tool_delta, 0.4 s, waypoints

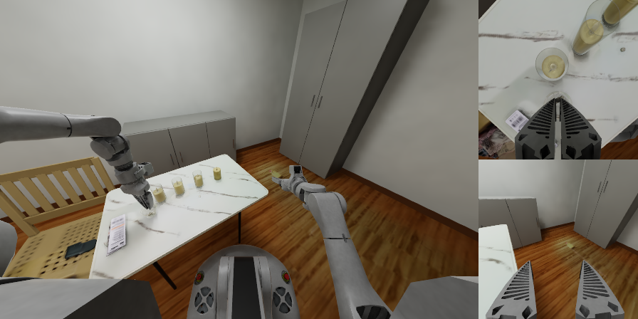R 265 529 605, 2 51 86, 100 -2 -1, 119. L -438 546 421, 1 100 0, 99 -1 -17, 9. Base. Camera 601, 0 55 84, 100 0 0

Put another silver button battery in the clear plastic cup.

R500500500500500500499 L495498520500499500515 B500500500
